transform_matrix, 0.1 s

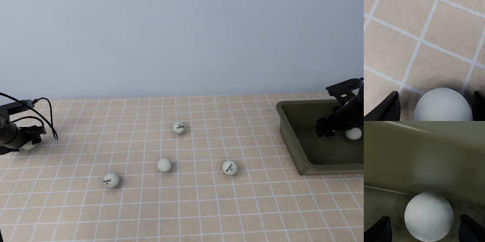R 454 -413 33, 36 -10 -93, 23 -95 19, 57. L 438 497 17, 44 20 -87, 42 -91 0, 56. Camera 8 26 537, 70 1 -71, -1 -100 -2
right matrix: 0.901 0.234 0.364 0.454 0.287 -0.953 -0.098 -0.413 0.324 0.192 -0.926 0.033; gripper: 0.057
left matrix: 0.794 0.419 0.441 0.438 0.367 -0.908 0.202 0.497 0.485 0.001 -0.875 0.017; gripper: 0.056

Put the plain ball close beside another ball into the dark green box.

right matrix: 0.891 0.267 0.366 0.444 0.313 -0.947 -0.070 -0.407 0.328 0.177 -0.928 0.065
left matrix: 0.794 0.415 0.445 0.432 0.364 -0.910 0.201 0.494 0.488 0.002 -0.873 0.031; gripper: 0.057
